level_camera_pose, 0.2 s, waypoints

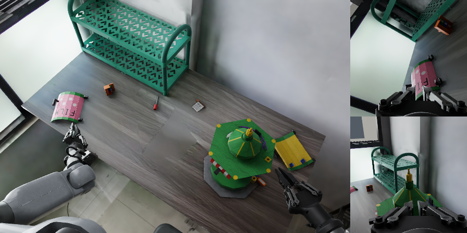R 286 744 274, -39 26 89, 92 0 40, 12. L -404 988 554, -32 29 90, 53 84 -9, 16. Camera 1073, 0 86 52, 100 0 0
R571686318461526589592500540012 L399747388468529590553584491016

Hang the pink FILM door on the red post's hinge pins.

L394749390464527590551586494015
